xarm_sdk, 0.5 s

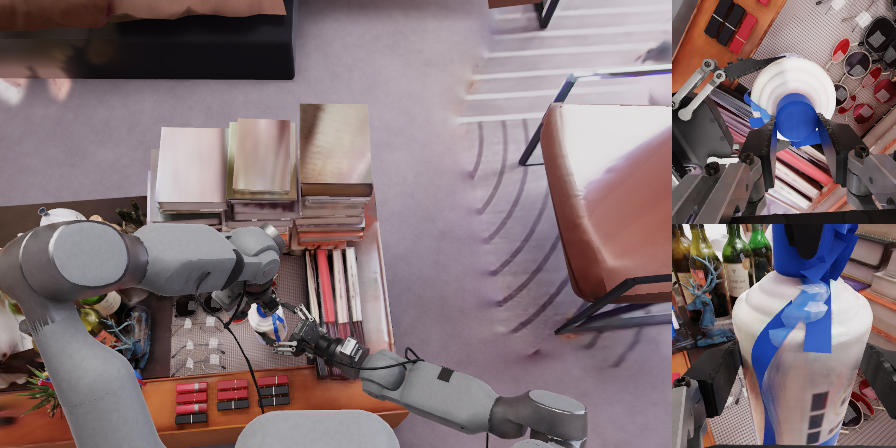R 404 137 197, 48 85 -20, 87 -49 0, 77. L 407 133 268, 1 0 -100, 71 71 0, 28. Camera 40 -12 1480, 42 -1 -91, 0 -100 1
right.set_servo_cartesian([404.1, 137.2, 197.1, -179.9, -78.5, 60.6])
right.set_gripper_position(652)
left.set_servo_cartesian([406.9, 133.2, 267.6, 179.9, 0.4, 134.9])
left.set_gripper_position(239)

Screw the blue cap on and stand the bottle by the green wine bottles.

right.set_servo_cartesian([406.1, 134.9, 194.6, -180.1, -78.5, 60.1])
right.set_gripper_position(850)
left.set_servo_cartesian([405.4, 133.2, 267.5, 179.9, 0.4, 134.9])
left.set_gripper_position(157)
